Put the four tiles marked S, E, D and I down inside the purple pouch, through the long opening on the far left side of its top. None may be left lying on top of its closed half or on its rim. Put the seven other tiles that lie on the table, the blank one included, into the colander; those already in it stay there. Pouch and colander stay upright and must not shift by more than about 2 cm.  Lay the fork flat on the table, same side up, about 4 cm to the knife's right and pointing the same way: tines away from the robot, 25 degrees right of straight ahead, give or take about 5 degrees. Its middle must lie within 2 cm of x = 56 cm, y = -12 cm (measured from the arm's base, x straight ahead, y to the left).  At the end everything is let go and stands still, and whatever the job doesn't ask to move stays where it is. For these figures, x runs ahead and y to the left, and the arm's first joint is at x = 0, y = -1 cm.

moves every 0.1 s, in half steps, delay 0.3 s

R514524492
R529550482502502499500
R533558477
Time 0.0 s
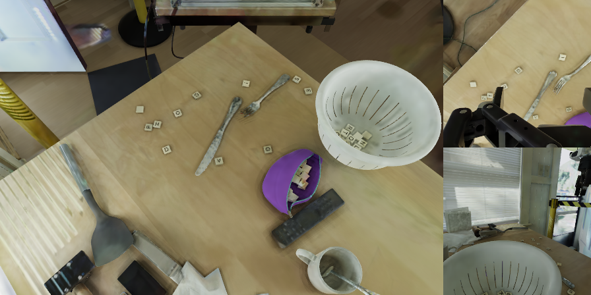C564 R488605407501599487600498495088e523513526

R541570472503506501500
R546574467504508500500
R551578464504510500500
R539560471503508498500
R539562471503508498460
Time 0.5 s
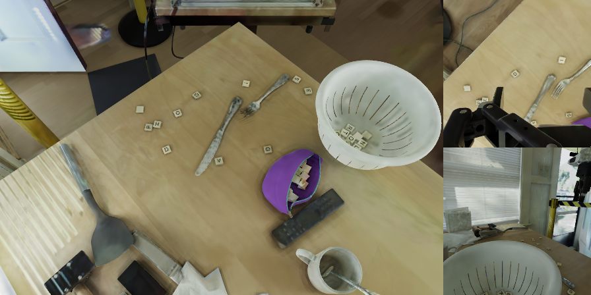C564 R492613405500599489600499495088e522511522

R539566469503508498460
R546576467503510498462
R540562473503508498472
R539566471503508498482
R540568470503510498491
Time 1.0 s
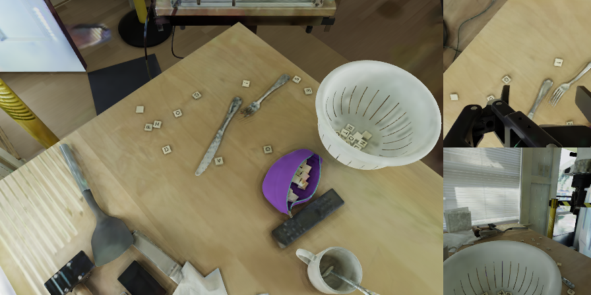C564 R499626401500600492600500491070e521507510

R544576465504510500500
R537562472504508500500
R536566471504508500500
R536570466503510498500
R540578461505512497500
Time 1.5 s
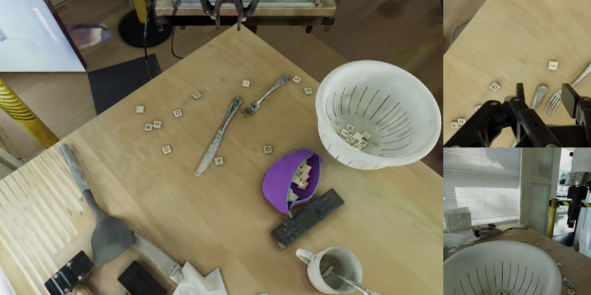C564 R506638397499600494599500488046e520506496

R534564467503510498500
R533570466506508499500
R531570467503508498500
R531570467503510498500
R530568469503510498500
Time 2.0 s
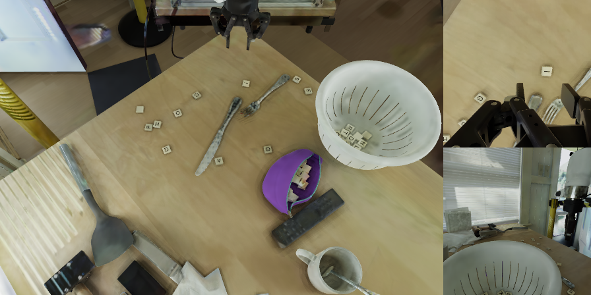C564 R511649394499600497599500485046e520506482

R522548475503508498500
R517540478502506499500
R512534481
R510532482
R511528484
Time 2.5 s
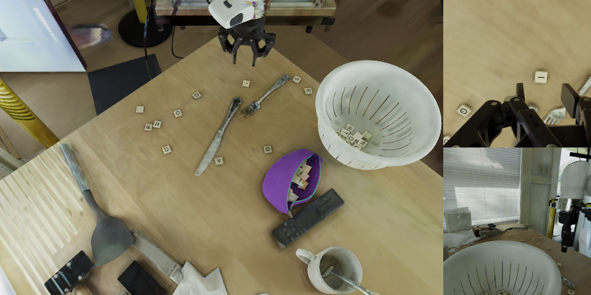C564 R516661391500600500598500482046e520509467

R512526485
R512524485
R510522486
R510522486
R510518486
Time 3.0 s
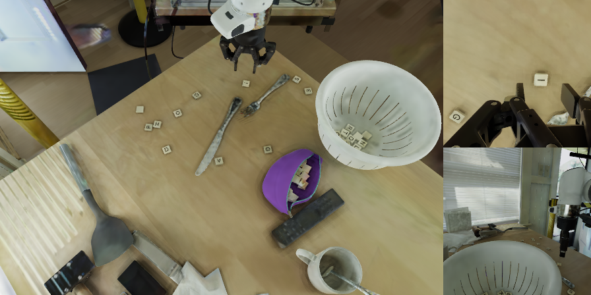C564 R517667390499600501598501481046e521512461

R509512488
R509506488
R507502489
R508500490
R508500490
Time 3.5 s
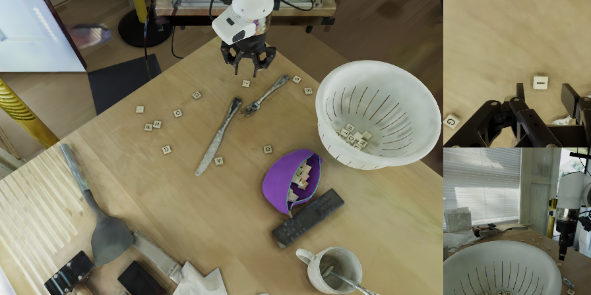C564 R517670389499600501598501481046e521514457

R507500493
R504500495
hold
hold
hold
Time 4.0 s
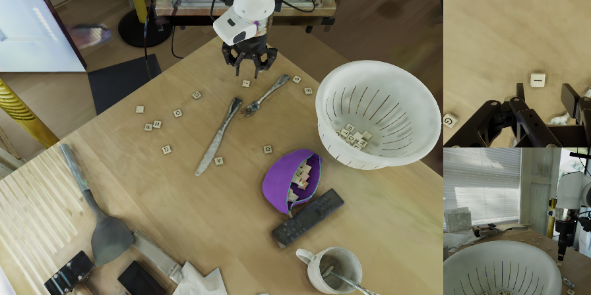C564 R518670388500600500598500480046e521514456

hold
R499512498
R499524498
R499536498
R499540498
R500534496
R500528496
R500524496
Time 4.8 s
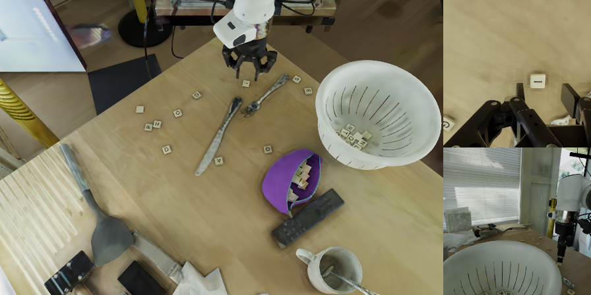C564 R518673388500600500598500479046e521515454

R499518498
R499516498
R499514498
R499512498
R497510499
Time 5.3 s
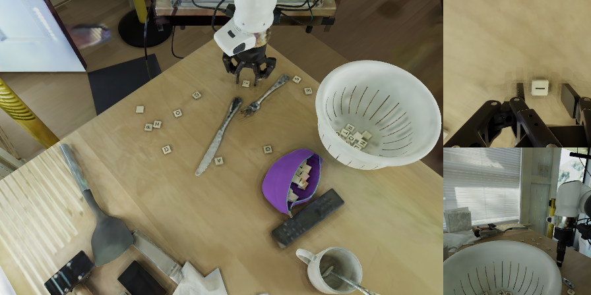C564 R518678388500600500598500479046e521518449

R498508501
R498508504
R498504504
R498504504
R498504504
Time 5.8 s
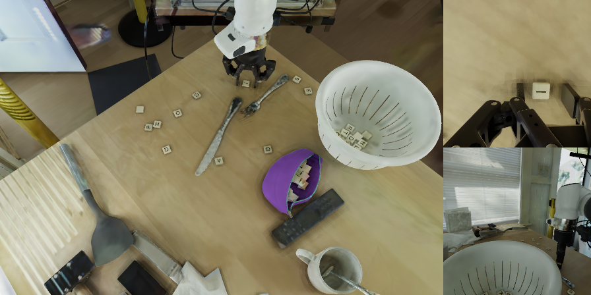C564 R518680388500600500598500479046e521519447

R498504504
R498504504
R498504504
R498504504
R498504504
R498498504
R498494504
R498494504
R498494504
R498494504
R498494504
R498494504500500500460
R498494504500500500460
R499492506502500499460
R500492507502500499467
R497486511502498499478
R497482514502498499484
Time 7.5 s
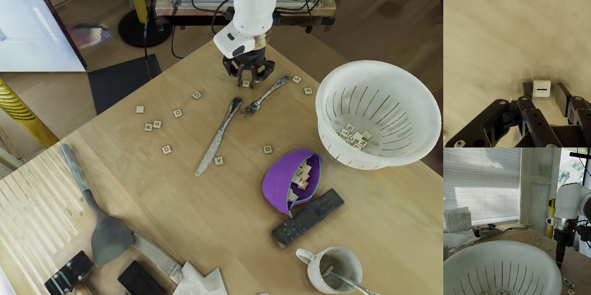C564 R518680387500600499598500479028e521519447

R497482514502498499484
R497482514502498499484
R497480514
R497482514
R497482514
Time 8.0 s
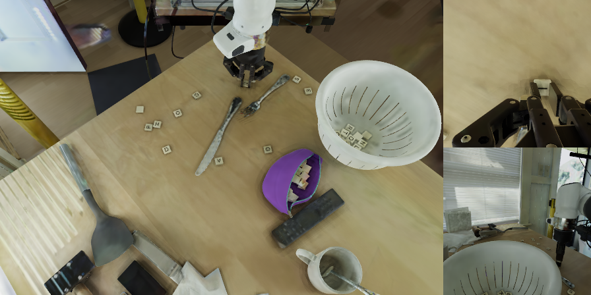C564 R518680387500600499598500478017e521519448

R498482513
R497482511
R500484507
R500488504
R501494502
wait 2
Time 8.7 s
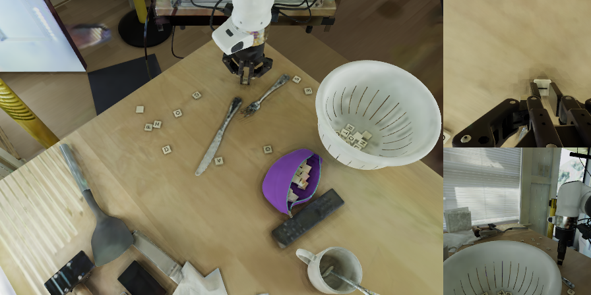C564 R518678389500600500598500479017e520518450

R499504498
R499504498
R499504498
R499504498
R499504498
R499504498
R499504498
R501504497
R501504497
R501504497
R500502496
R500502496
R500500496
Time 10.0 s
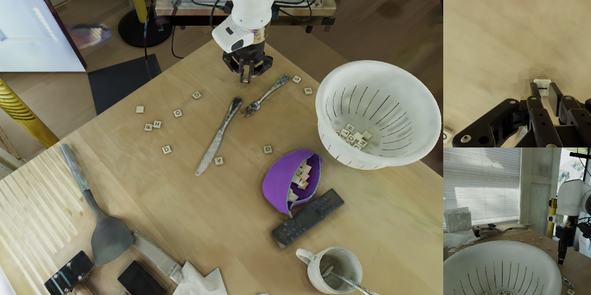C564 R518677389500600500598500479017e520517451

R500500496
hold
hold
hold
hold
hold
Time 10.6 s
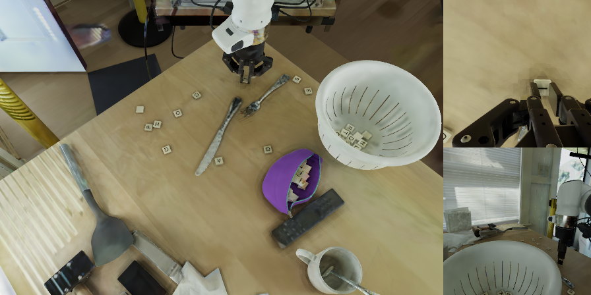C564 R518677389500600500598500479017e520517450

R504474488500496500490
R509446476499490498490
R516430453495476496490
R522420437493464493490
R524426429492456491490
R524436424494454490490
R516456446497464492490
